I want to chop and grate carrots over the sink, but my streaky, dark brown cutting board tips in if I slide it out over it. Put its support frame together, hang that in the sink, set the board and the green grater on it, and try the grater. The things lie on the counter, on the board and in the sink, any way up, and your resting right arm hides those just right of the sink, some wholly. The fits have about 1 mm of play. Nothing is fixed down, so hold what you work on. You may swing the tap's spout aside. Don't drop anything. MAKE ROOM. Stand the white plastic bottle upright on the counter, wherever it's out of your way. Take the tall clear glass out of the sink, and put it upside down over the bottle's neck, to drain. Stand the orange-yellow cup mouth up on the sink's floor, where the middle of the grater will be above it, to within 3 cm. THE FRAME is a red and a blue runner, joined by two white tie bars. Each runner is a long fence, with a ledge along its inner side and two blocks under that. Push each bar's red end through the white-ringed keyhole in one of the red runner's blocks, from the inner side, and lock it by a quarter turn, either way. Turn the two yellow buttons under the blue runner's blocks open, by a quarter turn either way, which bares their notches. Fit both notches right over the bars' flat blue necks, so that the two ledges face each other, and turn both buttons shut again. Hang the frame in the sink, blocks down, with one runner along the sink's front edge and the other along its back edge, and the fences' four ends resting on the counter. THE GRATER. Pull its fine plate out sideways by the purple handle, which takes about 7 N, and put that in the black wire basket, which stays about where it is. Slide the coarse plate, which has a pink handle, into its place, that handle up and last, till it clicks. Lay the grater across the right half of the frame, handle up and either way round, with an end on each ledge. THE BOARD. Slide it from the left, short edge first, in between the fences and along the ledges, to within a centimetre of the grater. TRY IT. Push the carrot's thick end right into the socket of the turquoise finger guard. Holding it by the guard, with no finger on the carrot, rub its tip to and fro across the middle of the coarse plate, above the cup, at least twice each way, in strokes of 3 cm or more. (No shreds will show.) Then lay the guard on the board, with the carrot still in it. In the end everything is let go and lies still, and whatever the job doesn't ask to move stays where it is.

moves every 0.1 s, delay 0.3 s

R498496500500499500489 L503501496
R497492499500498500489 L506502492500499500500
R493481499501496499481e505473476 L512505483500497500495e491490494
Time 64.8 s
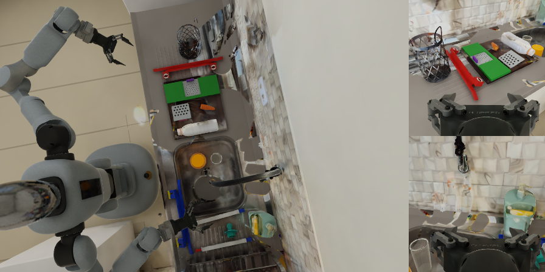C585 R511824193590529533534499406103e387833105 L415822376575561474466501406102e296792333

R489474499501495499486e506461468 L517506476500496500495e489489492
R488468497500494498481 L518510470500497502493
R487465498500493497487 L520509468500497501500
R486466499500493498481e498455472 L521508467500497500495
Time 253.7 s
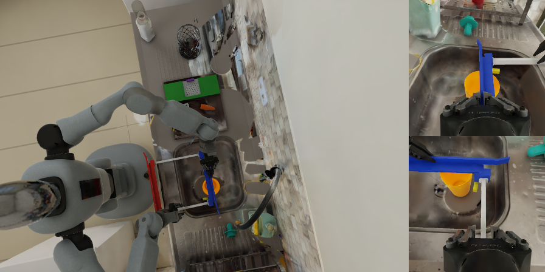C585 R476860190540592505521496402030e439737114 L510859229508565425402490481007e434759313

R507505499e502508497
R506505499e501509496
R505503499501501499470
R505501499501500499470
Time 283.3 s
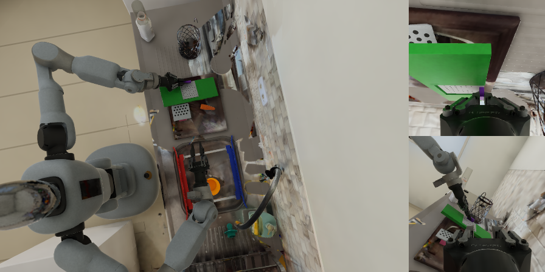C585 R492807273486521597584451523036e456755131 L480843349574565516474505596009e337778358

R489499513498491492500 L497475473494498511493
R491500510498493495500 L497476474495497511493
R496500505499497498500 L498475476495497511493
R499498503e501512497 L497476476495497511493
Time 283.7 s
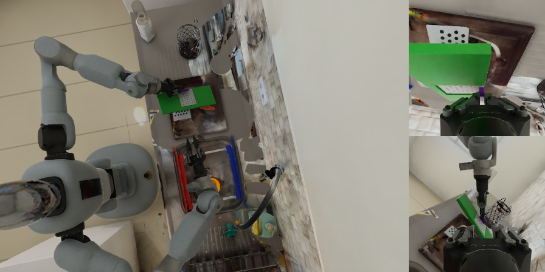C585 R485807279472531591569440541036e459755138 L478835337560579512469509595009e347768360

R500498501e501515494 L497476478495496511493
R499498500 L498476477495496511493
R498499501 L499477479495496511493
L500480482495497509493
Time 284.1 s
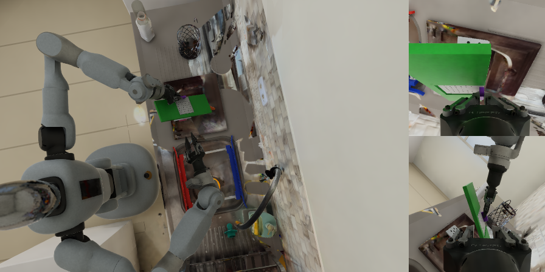C585 R483807281470533589565439545036e460756141 L474827325544589507463511592009e359753359

R499499501e500511497 L500484488496498506493
Re501514496 L500487490497498505493
L500489491498498505493
L501490491498498504493
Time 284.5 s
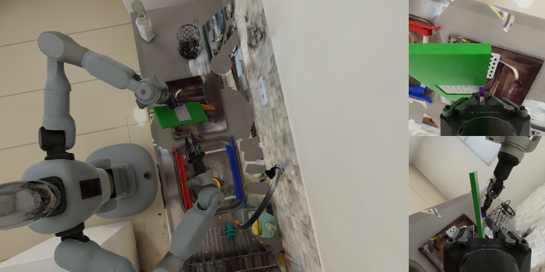C585 R483807281470533589565439545036e460759140 L472820316530595501457512590009e368740355

L501491494498498503493
L501492495499499502493e505484491
Re500512496 L502494497499500501493e503484492
Re500513496 L501495496499499502493
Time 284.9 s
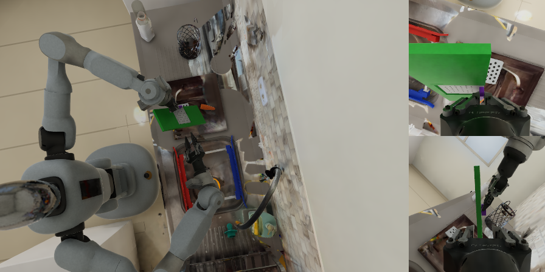C585 R483807281469532590565439544036e460761139 L471817312523597498454512588009e372735352

L500496497
L501494496499499502493
L501495496
L502496498
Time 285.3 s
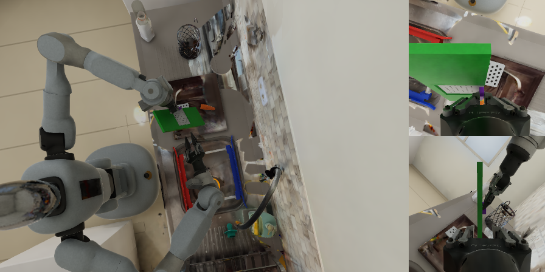C585 R483807281469532590566439544036e460764138 L471815310520598497453512588009e374730349

L501498500e501494497
L501498500e501495497
L502498499
L502499499
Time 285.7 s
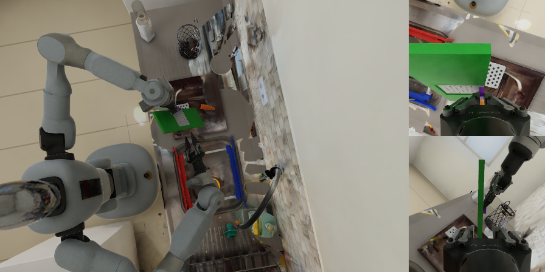C585 R483807281469532590565439544036e460764138 L470814309518598496452512587009e375729348

hold
hold
hold
hold
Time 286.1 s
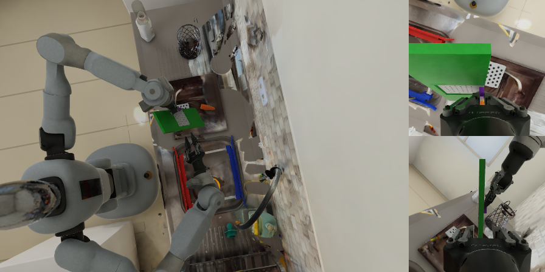C585 R483807281469532590565439544036e460764138 L471814309518598496452512587009e375728348

R497502504
R495505509
R492507515
R490508516
R492507513
R495505511
R496504510e502509506
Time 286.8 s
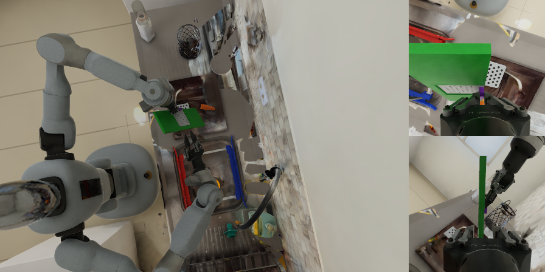C585 R482809284470532590565439544036e461765140 L471814309518598496452512587009e375728348

R497503508e502509505
R498502507
R500500505
R500501506
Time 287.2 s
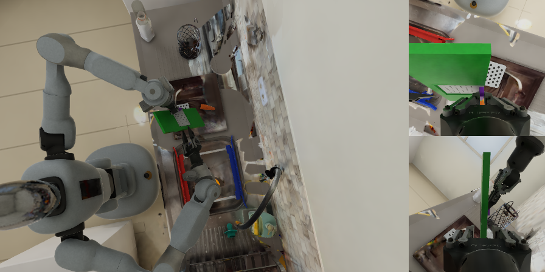C585 R480811288469533589565439545036e462767143 L471814309518598496452512587009e375728348

R500501507
R500501506
R501500503501500500464
R502500502501500500464
